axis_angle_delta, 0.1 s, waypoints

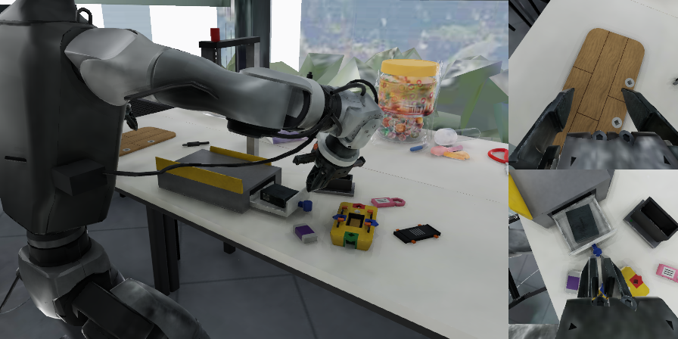R 273 -270 58, 17 50 -85, 94 -34 -1, 5. L 284 319 49, 55 27 -79, 43 -90 0, 69. Camera -289 -607 359, 71 59 -38, 64 -77 0

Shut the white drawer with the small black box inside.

right position: 0.0 0.0 -3.0; rotation: -0.39 0.12 -0.91 4.1; gripper: 0.5
left position: 0.0 0.1 0.1; rotation: -0.99 0.10 -0.11 0.5; gripper: 7.0
